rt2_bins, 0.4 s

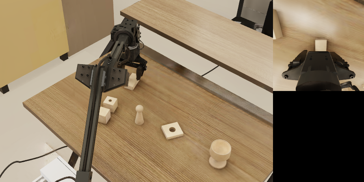R 399 250 40, -2 0 -100, 34 -94 0, 48. Camera -196 -328 722, 54 50 -67, 68 -73 0

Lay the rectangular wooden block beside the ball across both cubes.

0 129 128 125 128 128 128 8
